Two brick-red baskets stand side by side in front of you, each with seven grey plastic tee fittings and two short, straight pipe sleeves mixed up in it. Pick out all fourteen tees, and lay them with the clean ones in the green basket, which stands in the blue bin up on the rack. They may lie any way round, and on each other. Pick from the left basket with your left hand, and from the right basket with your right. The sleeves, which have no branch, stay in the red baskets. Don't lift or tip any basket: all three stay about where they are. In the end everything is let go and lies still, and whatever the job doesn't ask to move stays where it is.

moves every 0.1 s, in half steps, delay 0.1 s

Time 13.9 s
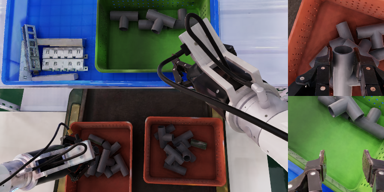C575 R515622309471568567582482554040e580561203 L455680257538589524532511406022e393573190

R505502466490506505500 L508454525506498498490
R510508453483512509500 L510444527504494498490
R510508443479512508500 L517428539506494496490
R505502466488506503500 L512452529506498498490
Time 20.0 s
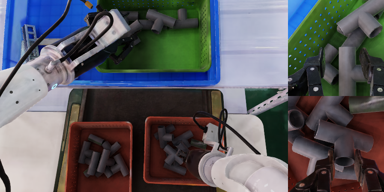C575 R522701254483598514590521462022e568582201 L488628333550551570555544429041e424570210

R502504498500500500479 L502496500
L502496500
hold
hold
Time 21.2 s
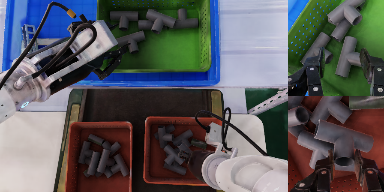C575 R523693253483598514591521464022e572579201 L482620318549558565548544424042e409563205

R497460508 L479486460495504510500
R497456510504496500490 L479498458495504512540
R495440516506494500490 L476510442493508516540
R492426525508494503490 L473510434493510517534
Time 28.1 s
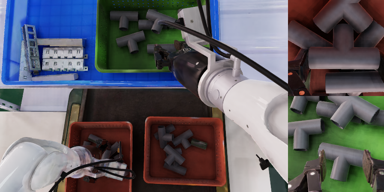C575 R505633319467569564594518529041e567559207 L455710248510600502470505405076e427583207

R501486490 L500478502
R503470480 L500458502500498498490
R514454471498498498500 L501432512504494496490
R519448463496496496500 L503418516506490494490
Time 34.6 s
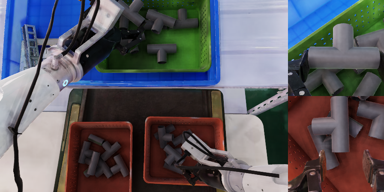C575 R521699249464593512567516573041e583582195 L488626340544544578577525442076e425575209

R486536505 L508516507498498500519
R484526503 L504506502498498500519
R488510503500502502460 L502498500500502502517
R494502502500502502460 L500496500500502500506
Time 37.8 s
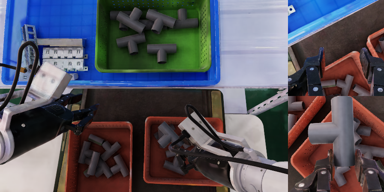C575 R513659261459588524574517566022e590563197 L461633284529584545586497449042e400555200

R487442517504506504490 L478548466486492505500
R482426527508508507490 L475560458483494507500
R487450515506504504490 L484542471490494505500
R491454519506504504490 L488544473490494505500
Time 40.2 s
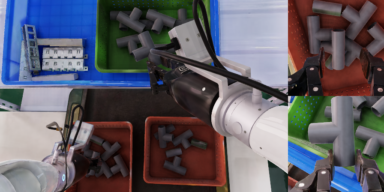C575 R499621303454567558587518547022e580555203 L449684254499598518596506472042e411569205

R493502516502502502490 L498514500
R495502514502502502490 L498516494
R495502514502502502490 L496516494498500502500
R495502516502502502490 L496518494
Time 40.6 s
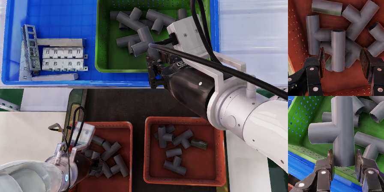C575 R498622306455566560587519546022e578556204 L449686254498598518596507473042e412570206

R495502512 L498514496
R496500504 L498508498
L498504500
hold
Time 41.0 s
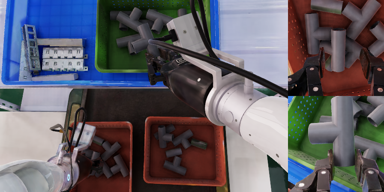C575 R498622308455566560587518545022e577557204 L449688253498598517596507473042e413571206

hold
L496502498
L496502498
hold
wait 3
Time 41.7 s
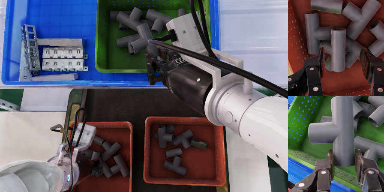C575 R497622308455565560587519545022e577557204 L449688253498598517596507473042e413571206

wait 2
R506504521504504498490 L496516506492498497500
R513508541508506495490 L491532511484498493500
R522518554513508487490 L497552514488496493500
R524522558515510485490 L501566510494496494500
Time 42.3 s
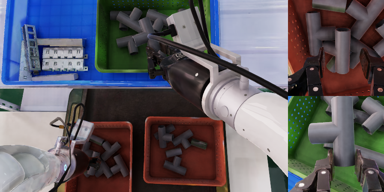C575 R499623314458564565589515543022e575558205 L447693255500599511596504472042e416573207

R520524548515508485490 L508566499496498496500
R519526538515508487490 L506556498
R514532527513506491490 L510542501
R506534521509502493490 L508532501
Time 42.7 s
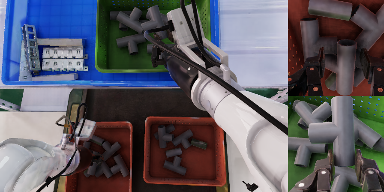C575 R503628323468560574593504537022e570562206 L447705256501600510596501473042e421579207

R501528516504500494490 L508516501498500498460
R501522512 L508504501498500498460
R502512506500500498520 L506498500500500500471
R504506502500500498520 L506498498500502500478
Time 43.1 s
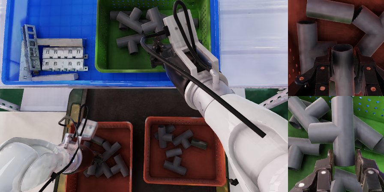C575 R503633326470558575593500537023e567566206 L447708256502600509596501474023e424581207

R502500502500500500516 L504500500500502500478
R502500500500500500505 L502500500500500500478
hold
hold
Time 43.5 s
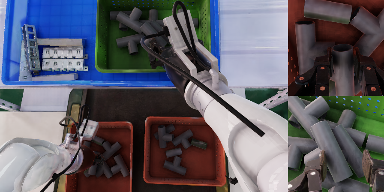C575 R503633326470558575593500537040e567566206 L447708256502600509596501473023e424581207

R504502500
R504502502
hold
R507488488 L502478500
R510474475498500498500 L502456500
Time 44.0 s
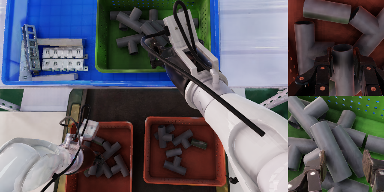C575 R503633326470558575593500537041e567566206 L448708256502600509596501473023e424581207

R517456463499496492500 L499430512504502496490
R520448453497492490500 L499416518506502494490
R518460447493488489500 L500414522509502493490
R518472447491488487500 L508420527511502493490
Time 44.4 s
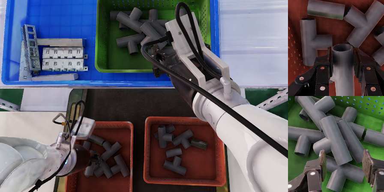C575 R505625317469562572591497542041e574559205 L449694257504599511596499472023e417574207

R514478445491488487500 L506424527511502493490
R509484467495492492500 L505452518506502494490
R510496469495492492500 L504452520506500494490
R511504457493486487500 L508440521509502493490
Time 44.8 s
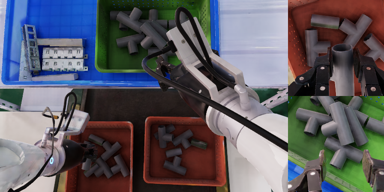C575 R507621307468567567587493549041e579552204 L450682261509598517595497470023e410568205

R512500451493484485500 L510424531513502491490
R510500469495492492500 L502450520508500495490
R508506469495490492500 L505452518506502494490
R511514459495486490500 L510440521509502493490
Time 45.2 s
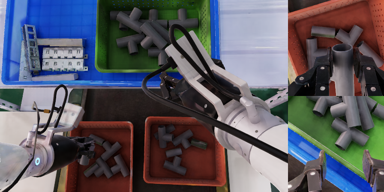C575 R508622299468573561581488557041e581548203 L452671264513597522595494468023e406563203

R512516453493484487500 L512424533513502491490
R508510471495490492500 L506450521508502495490
R506510474496490494500 L504450520508502495490
R511518465495484490500 L508440521511502493490
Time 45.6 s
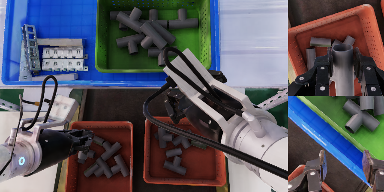C575 R509624292467577555574485565041e583546202 L454660269518594528594492466023e403559202

R513524457493484487500 L510424531513502491490
R508514473496492494500 L506450521508502495490
R508520477496488494500 L506450521508502495490
R510530471497482492500 L510440523511502493490
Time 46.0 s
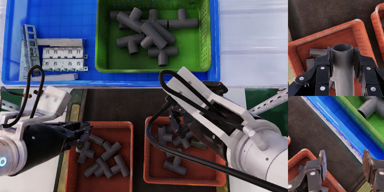C575 R511628285467580549566482573041e585546201 L456649273523592533593490464023e400555200

R513540463495484490500 L514426531515502491490
R510528475494490494500 L508452521508502495490
R506534476496488494500 L510452525508502495490
R510546477499484492500 L514440531513502493490
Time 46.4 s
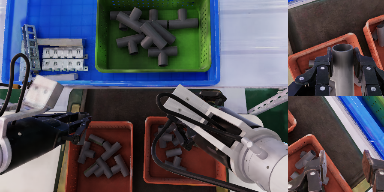C575 R512633280466583544557481580041e586547200 L457639276527588539592489462023e398553198

R510558471499480490500 L517428537517502491490
R507536483498488494500 L510452525510502495490
R505540484498488496500 L512456529510502495490
R507552483500484494500 L517448541515502493490
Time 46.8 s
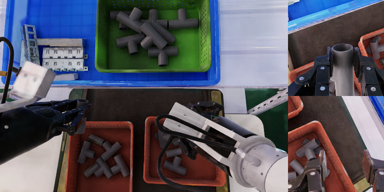C575 R514643275466585539545478587041e588552200 L460628282531584545591488460023e397550197

R512568477499484492500 L522438550519504493490
R509542487500488496500 L512460533512502497490
R509540489500488496500e506530494 L513466539512500497490
R509552487502486494500 L520464554516502495490
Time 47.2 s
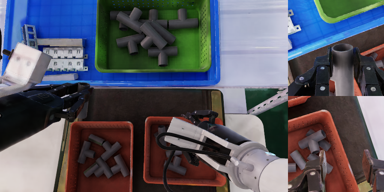C575 R515653271465587536534476591041e589557199 L463619290534578552590489457023e397549197

R510566479501484492500 L525456562519504493490
R507540486500488496500 L515476537510502495490
R507540488500490496500 L515484541510500497490
R507552486502486496500 L520484558514502497490
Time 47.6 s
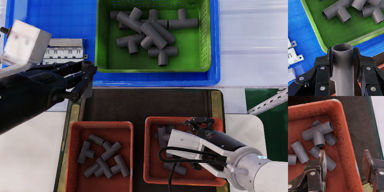C575 R516663268465588533523474594041e590564198 L467613300537571559589491455023e398551199

R512568479502482494500 L527480570518502495490
R511544489500490496500 L517488543512500497490
R507542490500492496500 L517498541510502497490
R501546490502488496500 L518500554512502497490
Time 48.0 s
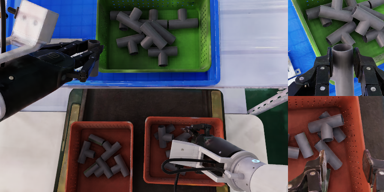C575 R518673265464588531513472595041e590569196 L470610311539564566588495453023e401553201

R503552484500488496500 L518502554510500497490
R505540492502492496500 L517502543508500497490
R498532496500494498500 L513500535508500497490e517526509
R498528498 L508504529506500498490
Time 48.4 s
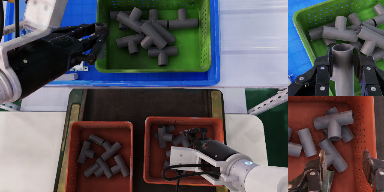C575 R518681263464589529506471595041e589573195 L473610320540559570588496452023e405557203

R496520502 L506508521504500498490
R496516500500498500500 L507504519
R496514500 L505500516504500498490
R498514500 L507498515
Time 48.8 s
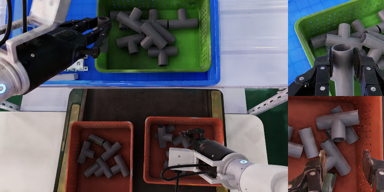C575 R517686263464589528503471596041e587576196 L474611325541556572588498452023e408560205

R496514502500498500500 L505500514504502498490
R498514500 L507500517
R498508500 L503500510
L504498504
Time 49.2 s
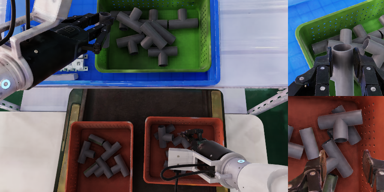C575 R517688263464589528502471596041e586577196 L475612327542555573587498451023e409561206

L502496502
L502496502
L502496502
L502496502
L502496502
L502496502
L502496500
hold
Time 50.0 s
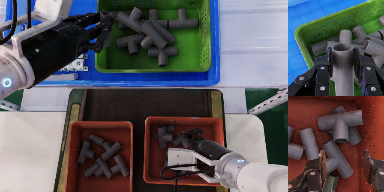C575 R517688263464589528502471596041e586577196 L475612328542555573587498451023e410561206

hold
L496498502
L496498502
hold
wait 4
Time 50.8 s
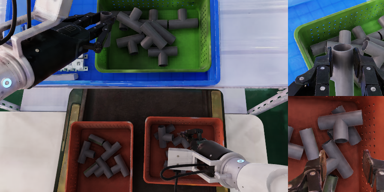C575 R517688263464589528502471596041e585578196 L475612328542554573587498451023e410562206

hold
R494522506502500498500 L510510499504504506490
R487542513 L518520497507508513490
R483554513 L525534494509512519490
R481554515 L525540494508514523490
R477546512 L525540494506514521490
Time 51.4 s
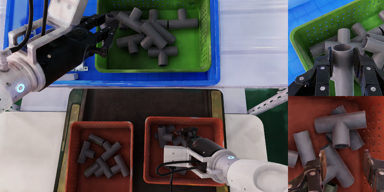C575 R515697266465589529501470595041e580583196 L478615328541555573584509447023e410563206

R481538511 L524538496505514518490
R485528509 L520540500505510514490
R489522507 L518540503503506510490
R494512504500500500460 L514538503502504506490
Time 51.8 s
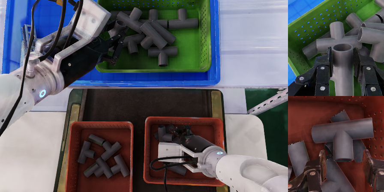C575 R511704268465589529502470595041e573587197 L481623327540556573578521441023e414565207

R498504502500500500460 L512530507
R500500500500500500472 L506520504500502502519
R500500500500502500479 L506510498498502500519
R500500500500500500479 L504502498498500500515
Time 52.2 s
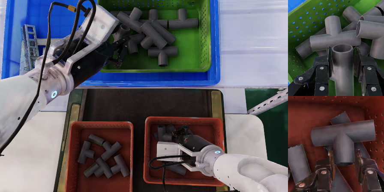C575 R511705269465589529502470595022e571588197 L483627328540557572576523440031e416567208

R502500498500498500479
hold
hold
hold
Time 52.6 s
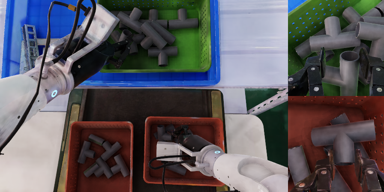C575 R510705269464589529502470595022e571588197 L483627328540557572576523440040e416567208

hold
hold
R504480498 L493484485
R506460494 L486470471500502502500
R512440501500502498490 L471464458499506508500
